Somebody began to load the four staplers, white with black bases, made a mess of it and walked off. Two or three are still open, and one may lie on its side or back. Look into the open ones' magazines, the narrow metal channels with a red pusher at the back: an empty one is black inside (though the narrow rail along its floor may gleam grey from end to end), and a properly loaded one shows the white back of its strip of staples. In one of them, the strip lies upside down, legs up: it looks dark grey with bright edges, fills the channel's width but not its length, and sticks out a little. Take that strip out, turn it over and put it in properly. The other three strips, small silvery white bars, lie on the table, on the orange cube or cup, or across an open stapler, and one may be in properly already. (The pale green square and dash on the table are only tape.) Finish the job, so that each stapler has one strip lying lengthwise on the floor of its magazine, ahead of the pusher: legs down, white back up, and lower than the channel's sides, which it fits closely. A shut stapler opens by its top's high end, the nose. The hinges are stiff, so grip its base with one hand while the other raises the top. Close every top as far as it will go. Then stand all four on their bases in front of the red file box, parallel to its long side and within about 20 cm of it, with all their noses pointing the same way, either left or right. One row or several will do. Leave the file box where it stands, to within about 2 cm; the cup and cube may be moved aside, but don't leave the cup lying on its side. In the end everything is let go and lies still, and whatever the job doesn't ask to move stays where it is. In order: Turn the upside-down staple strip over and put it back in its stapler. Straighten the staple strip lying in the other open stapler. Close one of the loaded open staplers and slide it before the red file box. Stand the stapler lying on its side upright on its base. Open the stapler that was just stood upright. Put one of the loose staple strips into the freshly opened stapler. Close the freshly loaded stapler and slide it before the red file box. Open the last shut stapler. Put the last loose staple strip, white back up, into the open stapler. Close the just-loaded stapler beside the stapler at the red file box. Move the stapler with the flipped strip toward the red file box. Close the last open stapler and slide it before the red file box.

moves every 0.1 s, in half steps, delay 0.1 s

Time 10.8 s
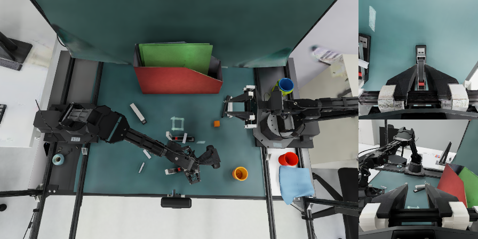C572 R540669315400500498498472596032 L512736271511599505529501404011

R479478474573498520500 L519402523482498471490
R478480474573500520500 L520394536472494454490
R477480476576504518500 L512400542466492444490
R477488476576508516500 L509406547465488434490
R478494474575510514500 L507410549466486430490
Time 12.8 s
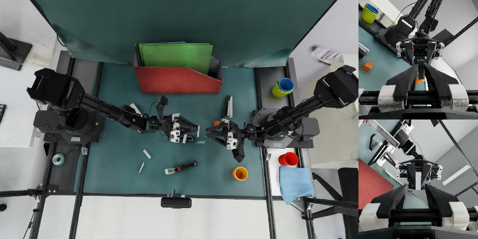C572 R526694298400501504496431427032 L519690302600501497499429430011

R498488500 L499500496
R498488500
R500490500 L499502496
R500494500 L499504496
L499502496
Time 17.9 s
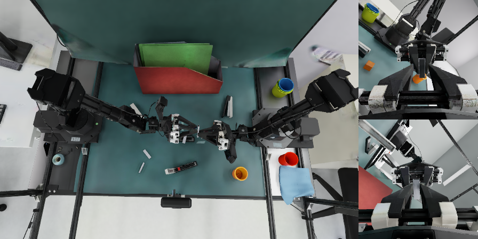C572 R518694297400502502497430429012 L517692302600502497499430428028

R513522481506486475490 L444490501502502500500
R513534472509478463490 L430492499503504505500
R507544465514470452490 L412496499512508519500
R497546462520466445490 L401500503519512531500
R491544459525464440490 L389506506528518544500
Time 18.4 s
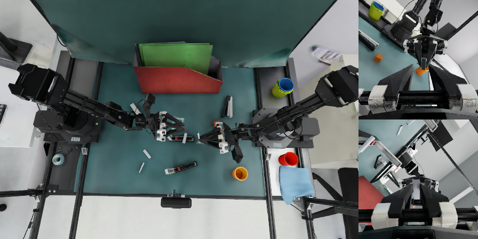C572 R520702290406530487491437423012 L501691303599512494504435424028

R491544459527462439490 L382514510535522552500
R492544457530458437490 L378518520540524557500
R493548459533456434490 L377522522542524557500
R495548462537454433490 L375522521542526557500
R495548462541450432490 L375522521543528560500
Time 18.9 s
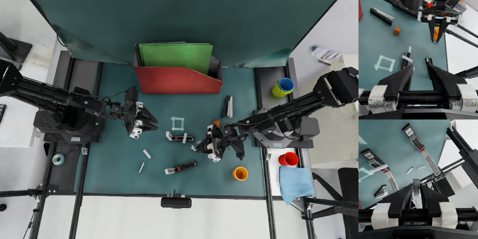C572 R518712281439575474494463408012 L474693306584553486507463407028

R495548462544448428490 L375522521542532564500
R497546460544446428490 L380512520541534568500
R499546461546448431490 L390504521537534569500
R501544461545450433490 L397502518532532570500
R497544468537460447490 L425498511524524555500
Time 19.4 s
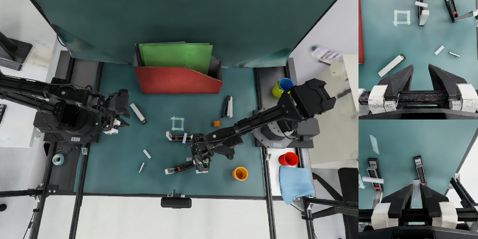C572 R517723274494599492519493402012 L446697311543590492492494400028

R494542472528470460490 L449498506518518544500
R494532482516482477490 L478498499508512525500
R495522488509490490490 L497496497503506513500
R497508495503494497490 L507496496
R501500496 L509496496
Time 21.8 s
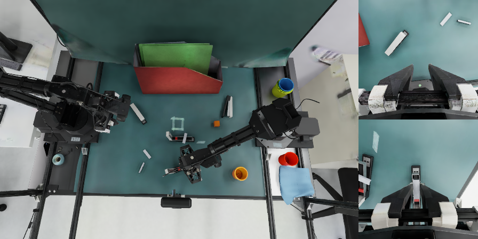C572 R515730270512599505532501405012 L439697313524597496484500401028

R484522498500498500490
R482536498
R490538500
R496534501
R501528504
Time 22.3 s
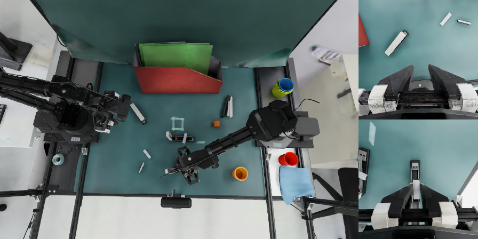C572 R512732269510599504533501406012 L439697312524597496484500401028

R501522504
R503520505
R502520507
R503520505
R503520505
R503516505
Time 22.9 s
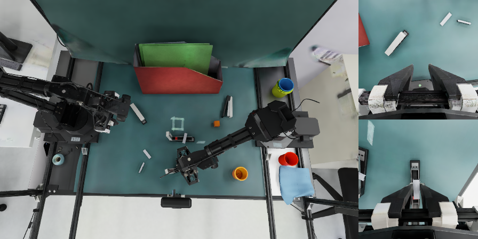C572 R512734269511599504533501406012 L439697312524597496484500401028

R501510504
R501506502
hold
R499500504
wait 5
R500498500
R500496500
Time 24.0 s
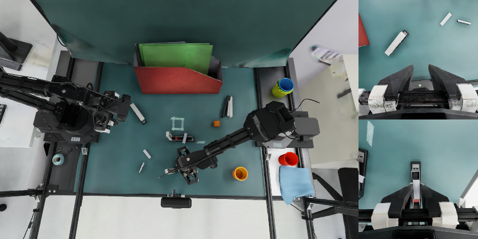C572 R512735269512599505533501406012 L439697312524597496484500401028

R500494500
R498494501
R495494503
R496496501
R498502501
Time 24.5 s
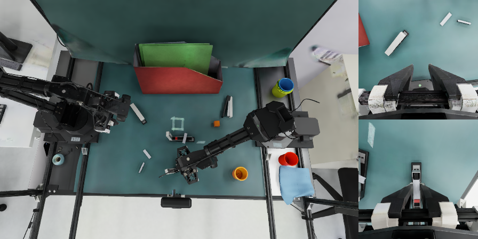C572 R512735270513599505533501405012 L439697312524597496484500401028

R498502500
R500506500
R500506500
R502504500
R502504500
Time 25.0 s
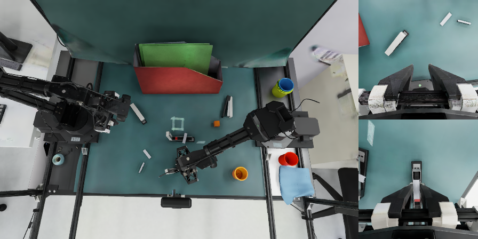C572 R512735270511599505533501405012 L439697312524597496484500401028

R504504501
R504504501
R501504502
hold
hold
R502502500500502498514
R500500500500502500508
R501500502500502500505
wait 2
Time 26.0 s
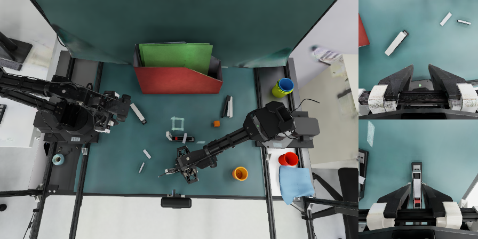C572 R512736270512599505533501406020 L439697312524597496484500401028

R499496498
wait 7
R502490500
R502482500
R509466506500508500500 L513498505496488501500
R515450508502514500500 L528494511493476502500
R524446518506536501500 L562486525485450503500
R533446526507556504500 L588478536479430503500
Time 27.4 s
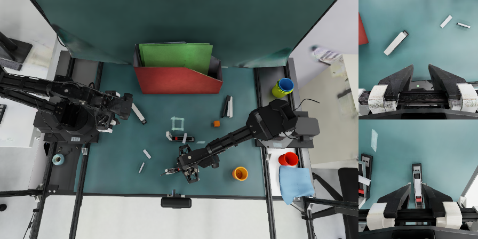C572 R515730271513599505522503402019 L443696313523597495497496400028

R542452537509576504500 L610474547472418504500
R547456544511588507500 L619472552469414501500
R551458545511594507500 L623478546469418501500
R551460545511596507500 L623488536468424503500
R549462545508596508500 L615518511469436511500
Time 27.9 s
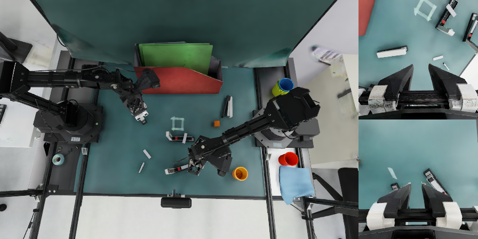C572 R525720279512599505453510412019 L467693321524596488557477421028

R549462545508598510500 L607542491471446516500
R550466547508598510500 L600568469474456522500
R551466545506598510500 L598584452475462525500
R549466545502600511500 L595590439477466525500
R549468545502602511500 L596590437478464523500
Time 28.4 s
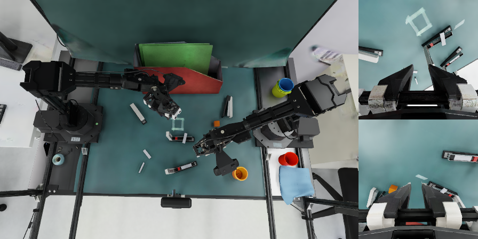C572 R535712288507600504406508466019 L486709316512597477583477450028

R547468542499602512500 L588582441481466520500
R549470543497602514500 L583574446484468517500
R547470542494602515500 L563550460489476510500
R547472542492602515500 L547528468493482504500
R545472542489604518500 L527502484496490501500
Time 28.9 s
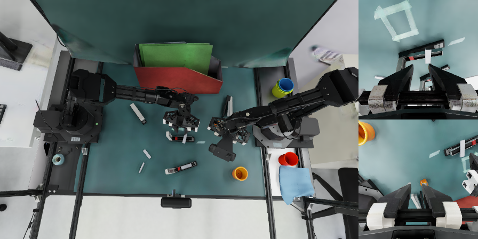C572 R547703299495600499416496555019 L503729304503595467596488474028

R545472544485606519500 L514490493499494498500
R540474540483598519500 L509480498
R536476538481590518500 L505480497
R527486525487566513500 L505480497
R516494518489546510500 L505480497
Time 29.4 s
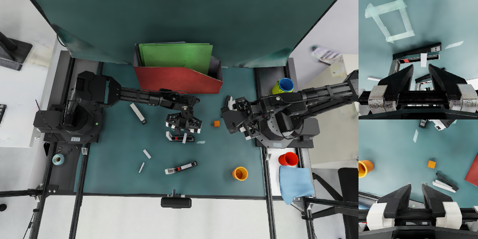C572 R555696307479598497472497596019 L504731303503594467596489476028

R504504507495522503500 L505482497
R497506505498508500500 L505482497
R493508502 L502484499
R493508502 L504486501
R494510501 L502492500
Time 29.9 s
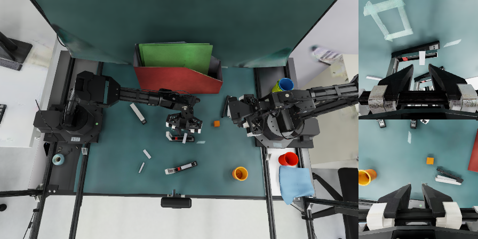C572 R558694309474596496486500599019 L505729303504594467596488477028

R494510499 L500496500
R494508499
R496506499
R496504499
hold
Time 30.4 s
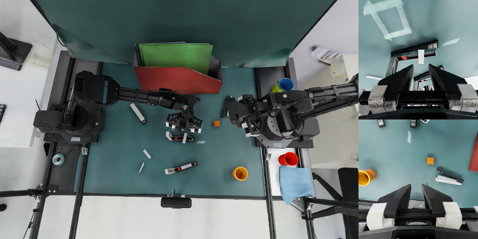C572 R557695309475597497487500599019 L505728303505594467596487477028

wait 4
L501508502
L503516503
L507526504
L509540504
L505546503
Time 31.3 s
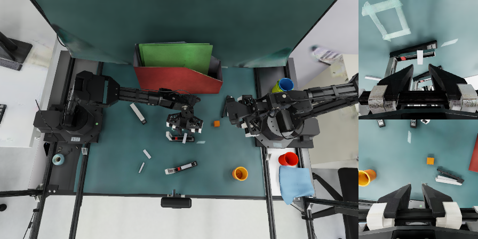C572 R557696309476597497487500599019 L506729303506594467596486477028

L503544505
L500538502
L497532503
L495526503
L495524505
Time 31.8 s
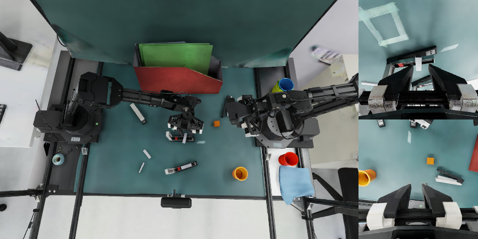C572 R557696309476597497486500599019 L507733303507594467596485477028

L493524504
L493524504
L493524504
L495518505
L495512503
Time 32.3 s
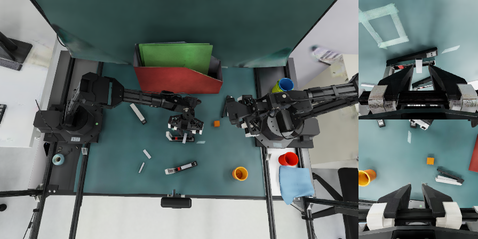C572 R557696309476597497486500599019 L507735303506594467596486477028

L496508501
L496504501
L497502503
hold
hold
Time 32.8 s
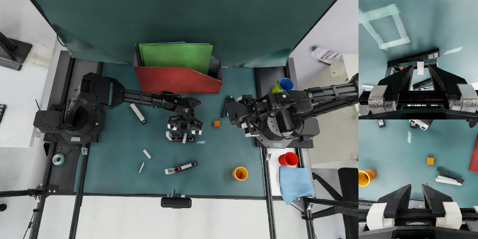C572 R557695309475597497486500599019 L507736303505594467596487477028

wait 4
L500500498500500500472
L500500500500500500472
L500500498500500500485
L500500500500500500490
L500500500500500500490
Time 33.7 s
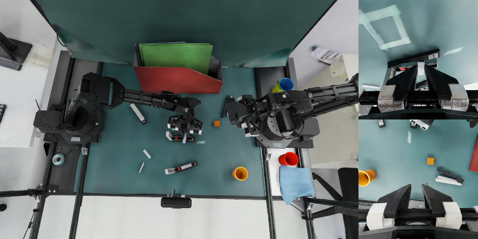C572 R557695309475597497486500599019 L507736303505594467596487477011

L500502500500500500490
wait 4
R507500487500494500500 L500490500
R515500473500486500500 L500480500
R534500438500466502500 L502464499502514499490
R548502411500450502500 L507448498505526495490
R560506395500438500500 L515446496510552492490
R562510396503438497500 L518452492513572491490
R552510422503452495500 L518470486516586494490
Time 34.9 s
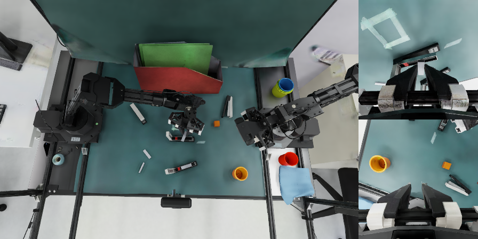C572 R564694292476596488456500590019 L506730305498595470589488456011

R540510446503466495500 L515480479516592494490
R520508476503484497500 L516482477515594496490
R511506490500492498500 L517480480515594497490
R504504499 L516484483514588501490
R502504500 L514484483514582501490
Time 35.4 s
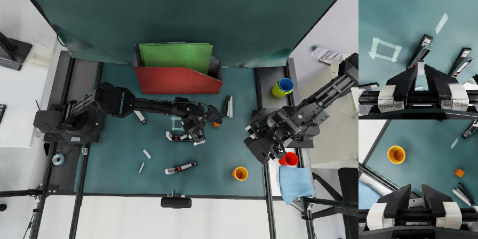C572 R570695283480597485439500580019 L509728303483598486537493407011

R501506502 L510496486512564503490
R501504502 L504506484508548502490
R501504502 L502512490504528499490
R502504500 L502508492503514497490
R502504500 L501502494501504496490
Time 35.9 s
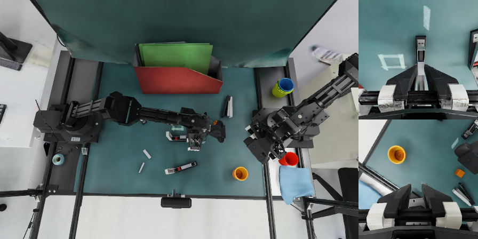C572 R570695283480597484439500579019 L509731303477597499498499400011

R502504500 L500498492
R502504500 L502492490
R502504500 L502490492
L502490490
L502488490
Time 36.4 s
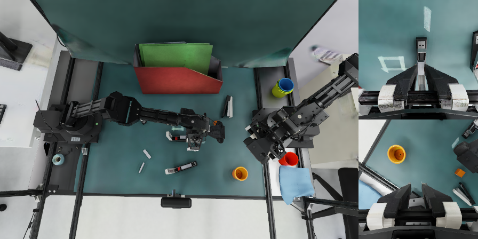C572 R570695283480597485439500579019 L509732303477597500497499400011

L502488492
L503488495
L503488497
L502488499
L502492500
L502492500
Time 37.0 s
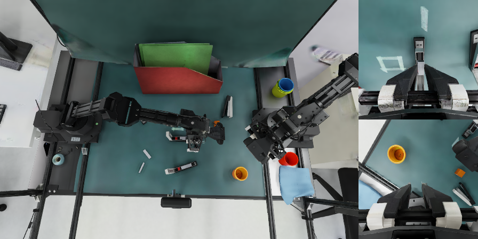C572 R570695283480597485439500579019 L509732302477597500496499400011

L502496500
hold
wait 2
L498506501
L495512503
L495518503
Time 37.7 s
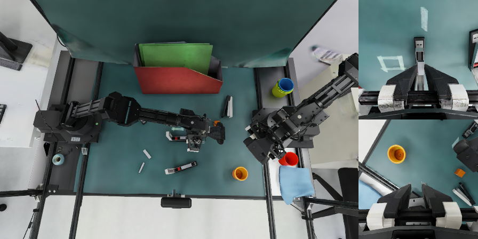C572 R570695283480597485439500579019 L509731302478598500496499400011

L493522504
L495520503
L495518503
L497512503
L497510503
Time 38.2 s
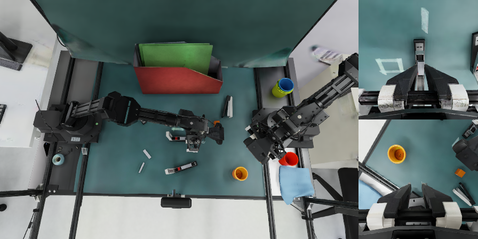C572 R570695283480597485439500579019 L509734302479598500496499400011

L495508503
L497508505
L497508503
L497508503
L497508503
L497508503
L499506504
L498506501
L498506501
L498506501
hold
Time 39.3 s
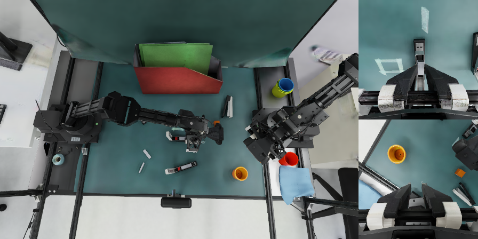C572 R570695283480597485439500579019 L509735302478598500496499400011

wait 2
L502498500
L500498500
L500496500
L500494502
L500496502
L501496504
L501498502
L501502502
L501504502
L503506503
L501506502
L499506504
L499506504
L499504504
L499504504
L500504502
L500504502
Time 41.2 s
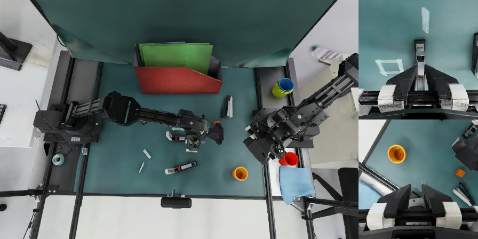C572 R570695283480597485439500579019 L509735302478598500496499400011

hold
hold
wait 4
L500500500500502500514
L500500500500502500509
L500500500500500498506
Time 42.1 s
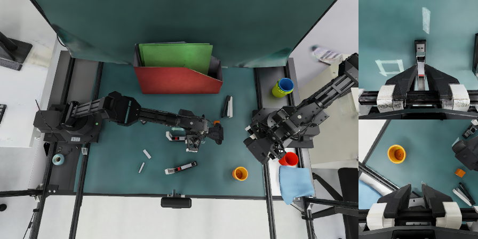C572 R570695283480597485439500579019 L509735302478598500496499400020

L500500500
hold
L500496498
L500496498
L500496498
L502496499
L500496498
L500496498
L500496500
L502496500
L500494498
L502496499
L502496499
L502496500
L502496500
L502496500
L502496500
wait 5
L502492499
L504486499
